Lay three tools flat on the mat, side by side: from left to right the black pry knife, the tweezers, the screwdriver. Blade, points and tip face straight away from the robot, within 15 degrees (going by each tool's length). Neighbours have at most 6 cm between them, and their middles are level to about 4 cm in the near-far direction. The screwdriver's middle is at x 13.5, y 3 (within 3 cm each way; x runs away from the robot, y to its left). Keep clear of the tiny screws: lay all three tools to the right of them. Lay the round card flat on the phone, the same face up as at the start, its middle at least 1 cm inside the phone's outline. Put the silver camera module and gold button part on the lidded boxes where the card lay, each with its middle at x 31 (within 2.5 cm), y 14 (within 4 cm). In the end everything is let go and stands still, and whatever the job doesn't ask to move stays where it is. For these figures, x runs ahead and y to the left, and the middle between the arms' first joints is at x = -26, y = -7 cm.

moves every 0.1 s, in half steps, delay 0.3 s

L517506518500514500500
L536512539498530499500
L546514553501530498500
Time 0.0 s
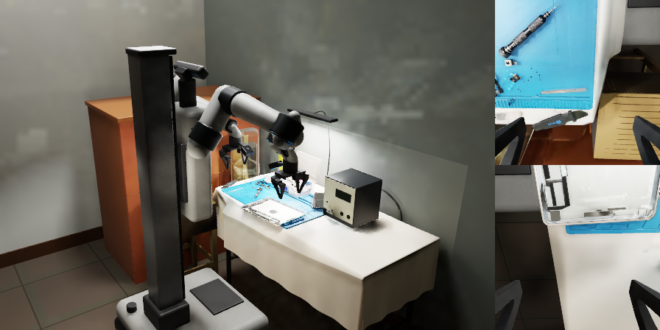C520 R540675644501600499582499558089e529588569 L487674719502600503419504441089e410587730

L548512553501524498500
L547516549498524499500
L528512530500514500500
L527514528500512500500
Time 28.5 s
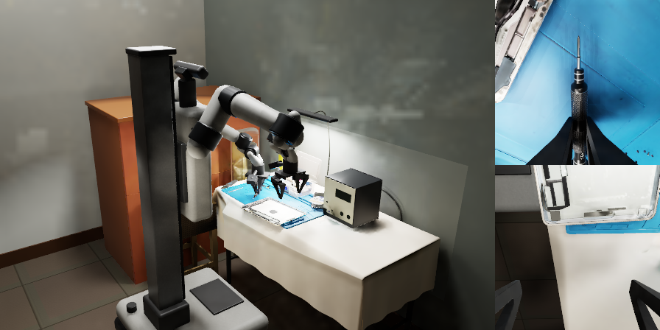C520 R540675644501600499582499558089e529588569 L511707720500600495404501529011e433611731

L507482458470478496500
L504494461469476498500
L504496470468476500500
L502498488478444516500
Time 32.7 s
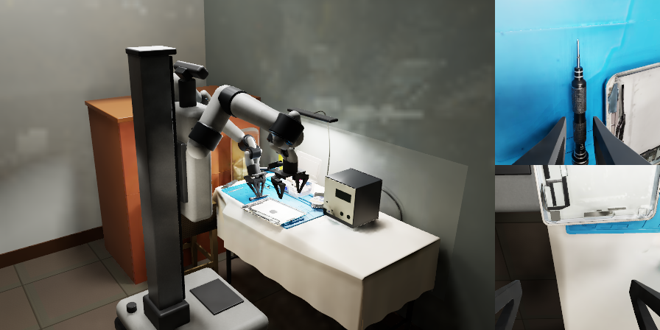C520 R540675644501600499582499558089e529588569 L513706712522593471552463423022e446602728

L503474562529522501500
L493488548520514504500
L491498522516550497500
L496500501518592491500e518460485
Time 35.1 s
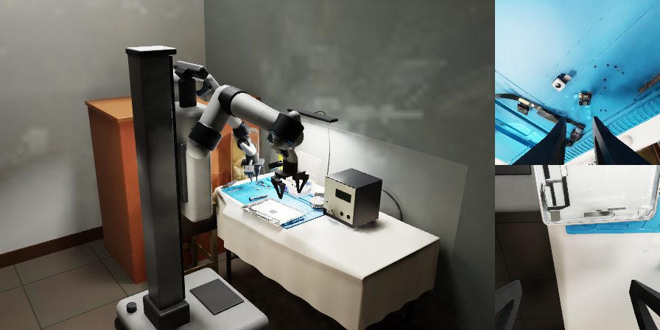C520 R540675644501600499582499558089e529588569 L508701742510599510402508520022e450583722

L492516499509506505500
L497516495509508505500
L501510492503506503500
L499506491
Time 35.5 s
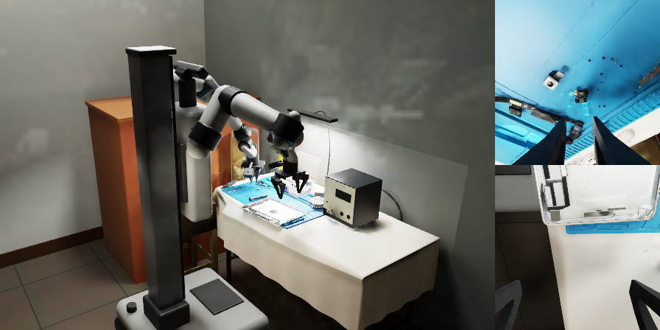C520 R540675644501600499582499558089e529588569 L507702744507598518403503525022e451584722

L497504495
L497504497
L497504497
L497504497
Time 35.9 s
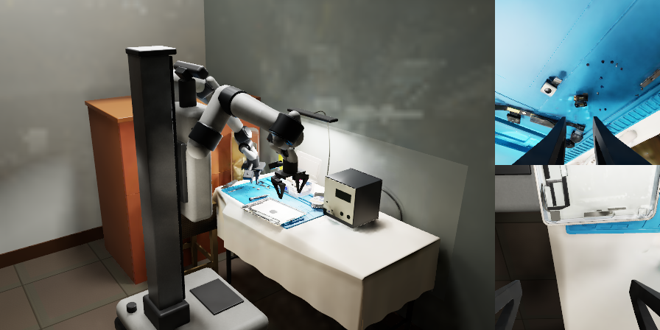C520 R540675644501600499582499558089e529588569 L508704744507598520404501528022e452585722

L497502497
L499502497
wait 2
L499510496
L499516496
L499516496
L501512498
L502508501e491512508
L503508499e491512508
L496510499
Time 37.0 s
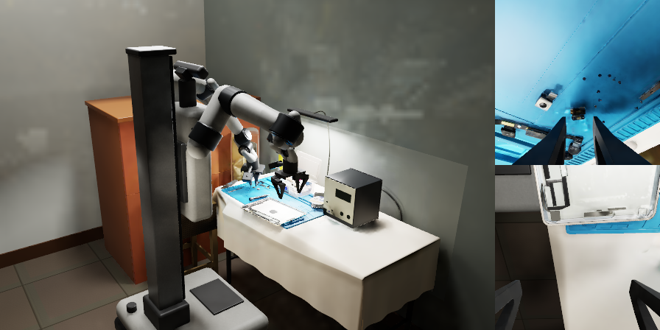C520 R540675644501600499582499558089e529588569 L507707743505598519404500528022e452587722

L495514496
L499508497
L499502502501498498495
L499502502501498498495
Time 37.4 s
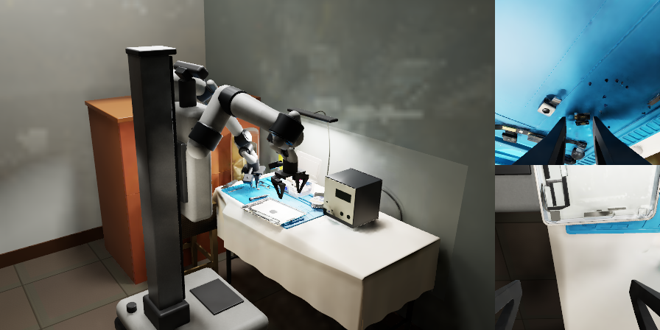C520 R540675644501600499582499558089e529588569 L507708742506598520404500529022e452589723

L500502500501498498490
L501502498501500498491
L503502499501500498493
L503502499500500500495
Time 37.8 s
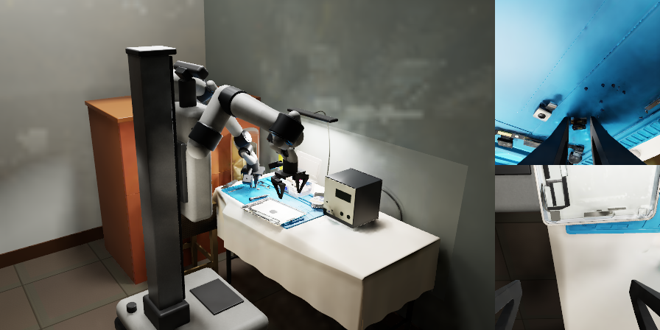C520 R540675644501600499582499558089e529588569 L507709743506598520404500528016e452589723

L503502499500500500495
L501502496498500499495
L503502497499500497505
hold
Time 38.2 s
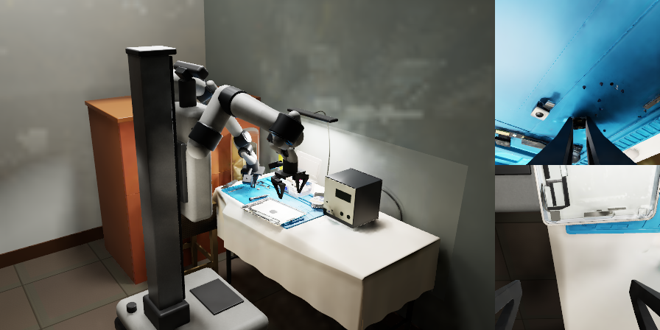C520 R540675644501600499582499558089e529588569 L507709743505598520404500528010e452589723

hold
hold
hold
L501502496
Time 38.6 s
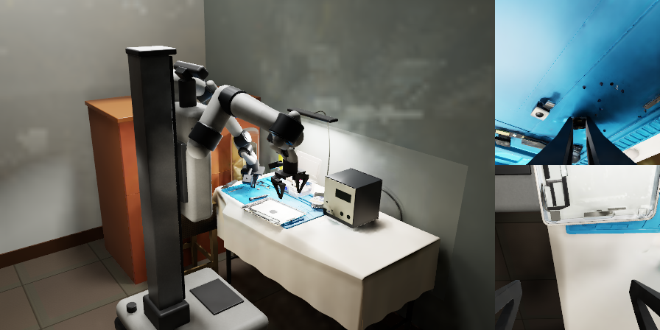C520 R540675644501600499582499558089e529588569 L507709743505598520404500528010e452589723

L501502496
L501502496
L501496496
L503490497
L505476497
L504466499
L522456522501500496500
L538454540499500496500
L552466553500498494500
L554482555502498494500
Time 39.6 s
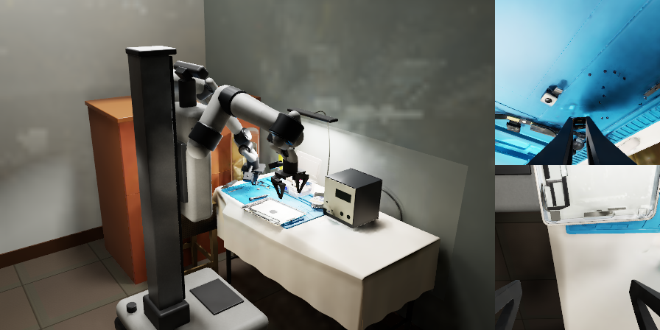C520 R540675644501600499582499558089e529588569 L508705743507598520404501528010e451587723

L548496539499502496500
L544508533497502497500
L547506536497502495500
L536506526e520534496
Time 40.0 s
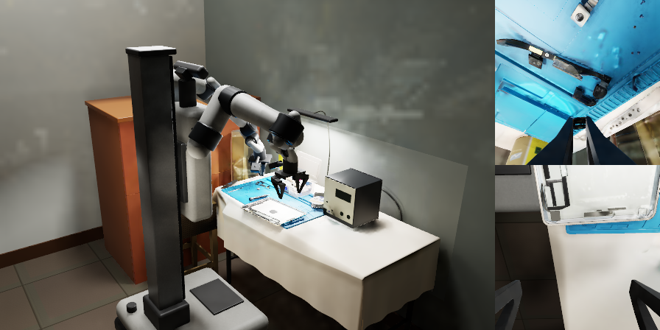C520 R540675644501600499582499558089e529588569 L518698755511597521404505527010e454587722

L529512516499502496500e518532495
L522516516
L521514519499500497500
L522506505
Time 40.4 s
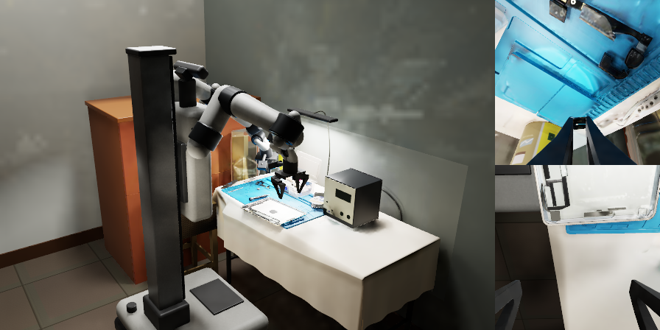C520 R540675644501600499582499558089e529588569 L526698762514597521404508528010e459594720

L518512495
L513514498497502497500
L510514501
L509512499
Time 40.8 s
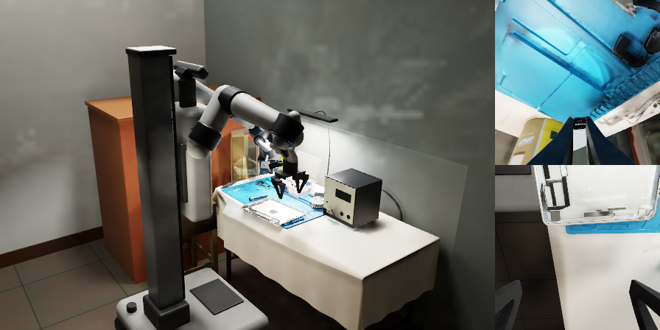C520 R540675644501600499582499558089e529588569 L529700766515597522404508528010e464599718

L509510497499500497500
L508510494
L506512496
L504512495
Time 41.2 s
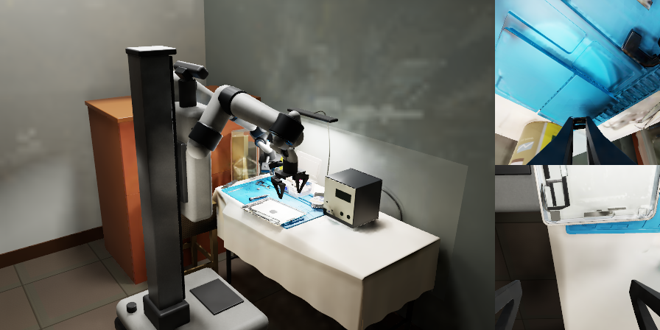C520 R540675644501600499582499558089e529588569 L530703768515596522404509528010e467603716

L504508493
L504502493499502497518
L505498497499500497518
L506498496499500497511
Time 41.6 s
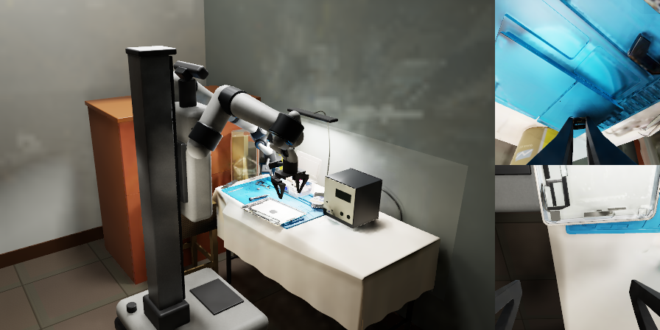C520 R540675644501600499582499558089e529588569 L531705768516596522404509528010e469605715

hold
hold
hold
hold
